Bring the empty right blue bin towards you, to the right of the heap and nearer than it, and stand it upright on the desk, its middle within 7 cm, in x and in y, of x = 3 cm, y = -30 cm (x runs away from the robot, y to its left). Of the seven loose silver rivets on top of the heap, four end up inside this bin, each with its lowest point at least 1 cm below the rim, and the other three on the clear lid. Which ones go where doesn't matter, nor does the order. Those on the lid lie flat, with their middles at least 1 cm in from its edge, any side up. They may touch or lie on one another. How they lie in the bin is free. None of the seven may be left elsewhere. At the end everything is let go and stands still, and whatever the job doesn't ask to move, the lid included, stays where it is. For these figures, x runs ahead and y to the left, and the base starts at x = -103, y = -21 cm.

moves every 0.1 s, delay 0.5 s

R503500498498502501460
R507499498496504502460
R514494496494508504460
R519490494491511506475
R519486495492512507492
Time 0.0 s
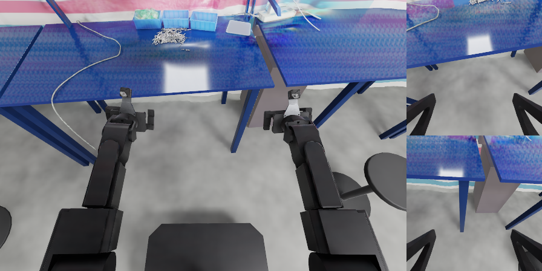C560 R572632348505552586599487501099e580611229 L444632348494552585599513499099e435611230

R519483498493512506500
R519483497492512506500
R519484497492512506500
R519485497492511506500
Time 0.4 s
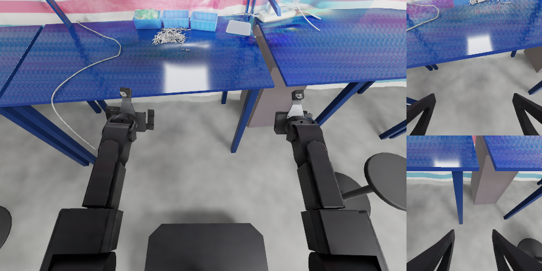C560 R577635343512563577599491492041e579611230 L444632348494552585599513499099e435611230

R516487498493510506500
R512488500497508504500
R511489501497506502500
R509492499496505502500
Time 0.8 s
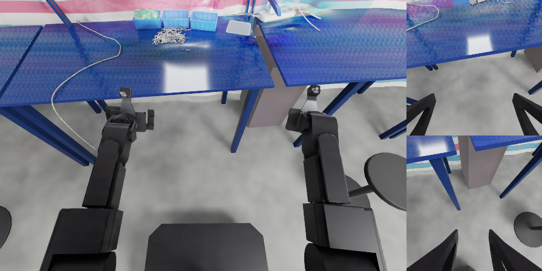C560 R586632340518576563597496476040e578611233 L444632348494552585599513499099e435611230

R510491502498505502500
R510493501498505502500
R509494500497505502500
R508495500497504502500
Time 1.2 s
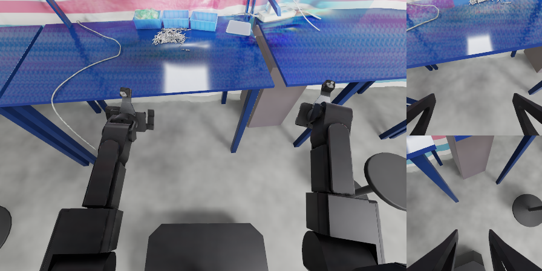C560 R591630337520583552594499466040e578610236 L444632348494552585599513499099e435611230

R509494501498504501500
R508496501498504501500
R506497502
R504498503
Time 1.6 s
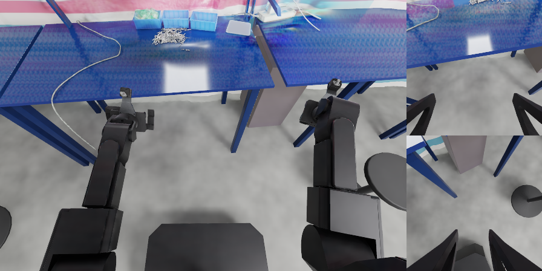C560 R593628336520587546592500460040e578610239 L444632348494552585599513499099e435611230

R504500502
R504500502
R503500501
R502500501
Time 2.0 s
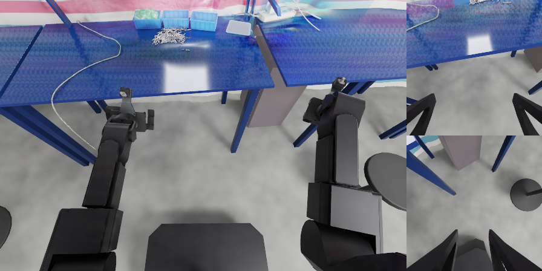C560 R595627336520588543590501457040e578610240 L444632348494552585599513499099e435611230

hold
hold
B505500501
B510501503
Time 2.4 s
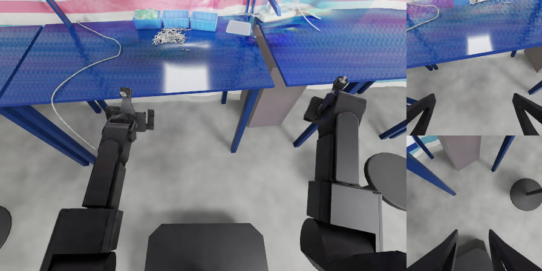C560 R595627336520588543590501456040e578610241 L444632348494552585599513499099e435611230

B515501504
B518501504
B520502504
B520502504
B520503505
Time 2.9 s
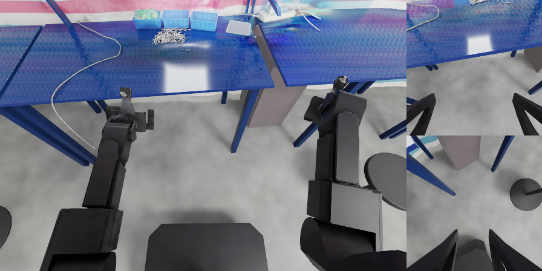C560 R595627336520588543590501456040e578609242 L444632349494552585599513499099e435611231

B520503505
B520503505
B520503505
B520502505
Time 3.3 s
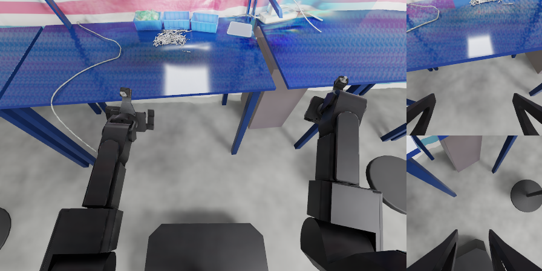C561 R594627333520588543590501457040e578610238 L442632343493552585599513500099e435611225

B521502505
B521502505
B521502504
B520503504
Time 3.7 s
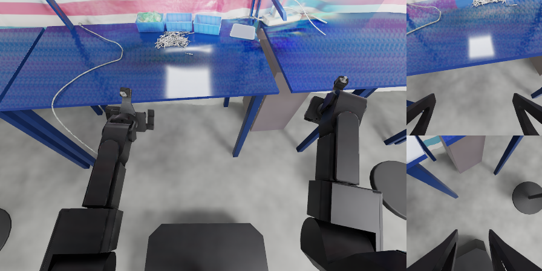C560 R590622342520588543590501457040e574604247 L438627352493552585599513500099e432606234

B520503504
B520503505
B520503505
B520502505
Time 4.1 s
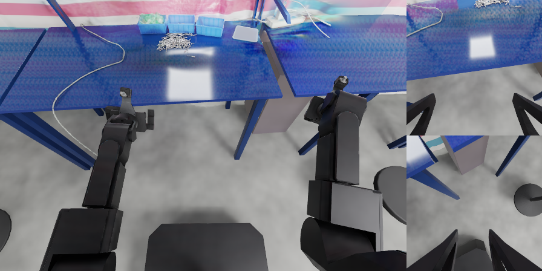C560 R597626339521588543589501455040e579608244 L445631352495552585599513498099e436610234

B520502505
B520502505
B520503505
B520503504
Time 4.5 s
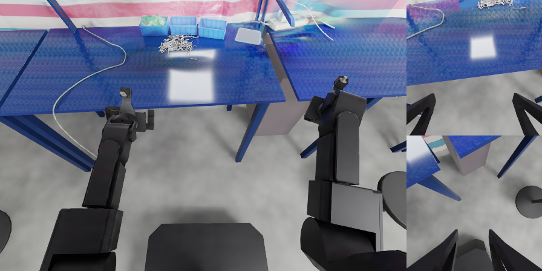C560 R594622338520588543590501456040e576604243 L442627350494552585599513499099e434606232

B521503504
B521503505
B521502505
B520502505
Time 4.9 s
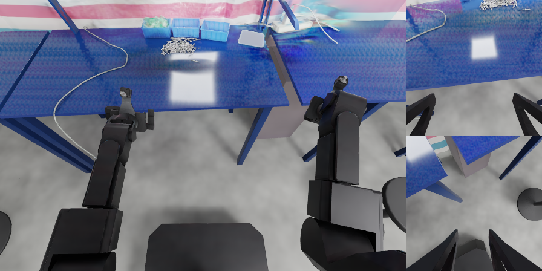C559 R594623344520588543590501456040e577605249 L442628355494552585599513500099e435607237

B520502505
B520502505
B520503505
B520503505
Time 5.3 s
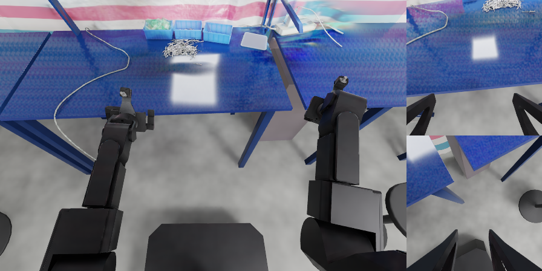C560 R593623340520588543590501456040e576606245 L441628352494552585599513500099e434607233

B520503505
B520503504
B520502504
B520502504
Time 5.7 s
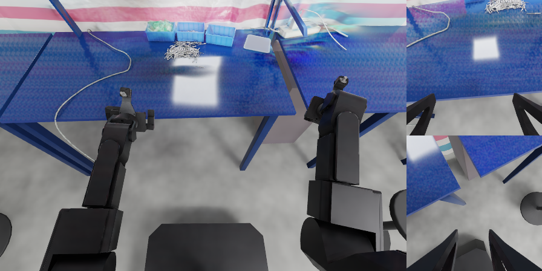C560 R594627340520588543590501456040e577610245 L442632351494552585599513500099e434611233

B521502505
B521502505
B521503505
B520503505
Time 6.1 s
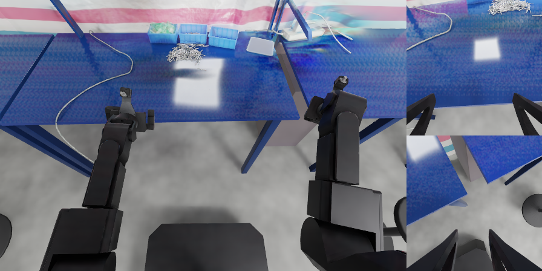C559 R595622344520588543590501457040e578605249 L442627354493552585599513500099e436606236

B520503505
B520503505
B520502505
B520502504
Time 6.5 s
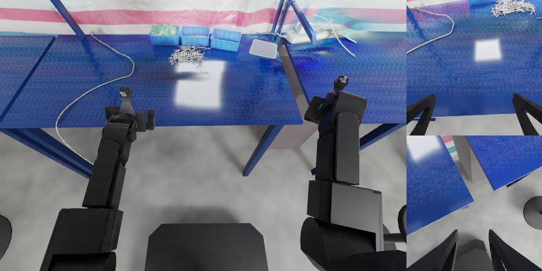C560 R597622341520588543590501456040e580605246 L446627353494552585599513499099e437606234

B520502504
B520502505
B521503505
B521503505
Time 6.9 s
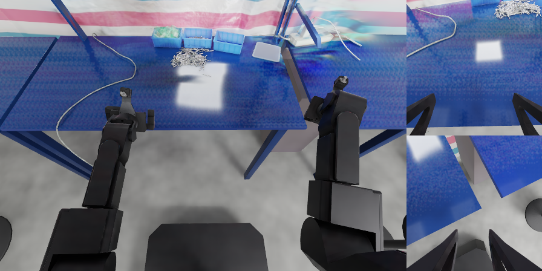C560 R594624341520588543590501456040e577606246 L442629352494552585599513500099e434608234

B521503505
B521502505
B520502505
B520502505
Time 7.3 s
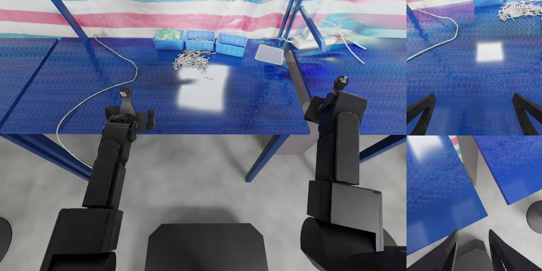C560 R593625339520588543590501456040e576608245 L441630351494552585599513499099e433609233

B520502504
B520503504
B520503505
B520503505
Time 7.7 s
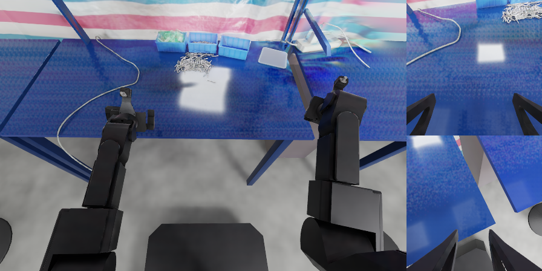C559 R596624342519588543591501458040e581607246 L444629350492552585599513502099e439608232

B520502505
B520502505
B520502505
B520502504
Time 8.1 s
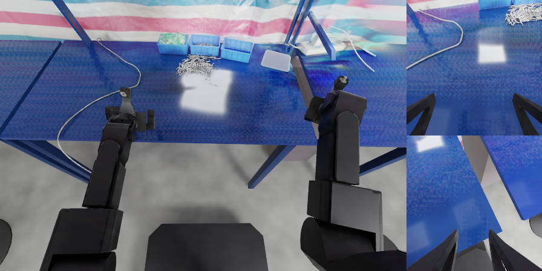C560 R592620343520588543590501456040e575603248 L440625355494552585599513500099e433604236

B520503504
B521503505
B521503505
B521502505
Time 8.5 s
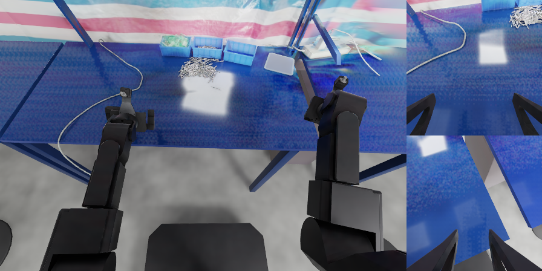C560 R595624342520588543590501456040e578606248 L443629355494552585599513499099e435608236

B521502505
B520502504
B520502504
B520503505
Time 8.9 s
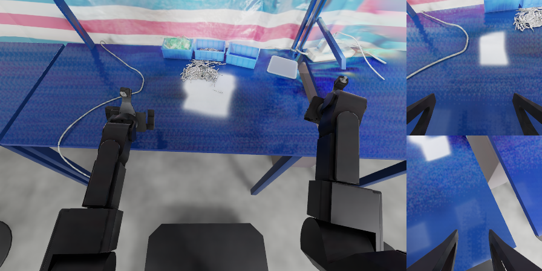C560 R588621341520588543590501457040e572604246 L436626351493552585599513500099e429605233

B520503505
B520503505
B520502505
B520502505
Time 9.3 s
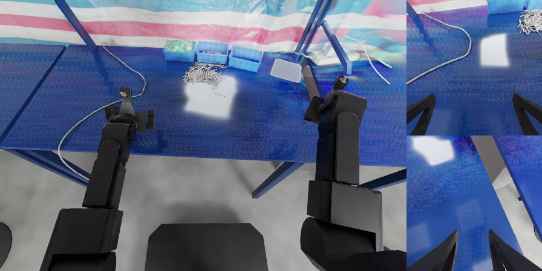C560 R593623339521588543589501455040e575606244 L441628352495552585599513499099e432607234

B520502505
B521502505
B521502504
B521502504
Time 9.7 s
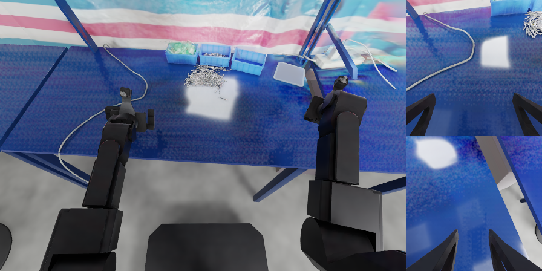C559 R591623343520588543590501457040e575606248 L439628353493552585599513501099e433607235

B521503505
B520503505
B520503505
B520502505
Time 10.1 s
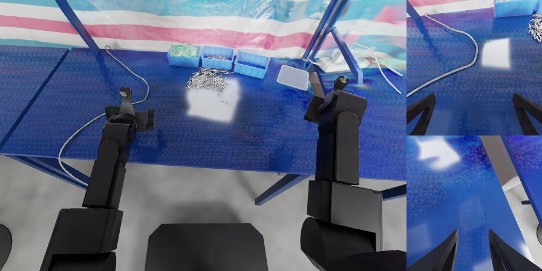C560 R595620343520588543590501457040e579602248 L443625353493552585599513501099e436604235

B520502505
B520502504
B520502504
B520502505
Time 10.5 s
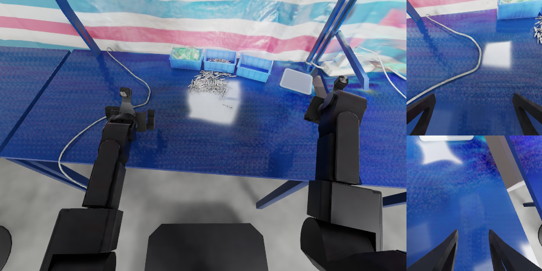C560 R594624339520588543590501456040e577607244 L442629351494552585599513499099e434608233

B521502505
B521503505
B521503505
B521503505
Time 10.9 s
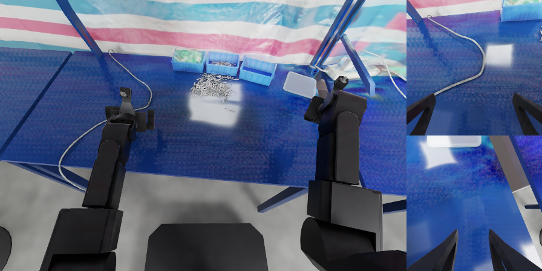C560 R591623339520588543590501456040e574605244 L439628351494552585599513500099e432607232

B520502504
B520502504
B520502505
B520502505
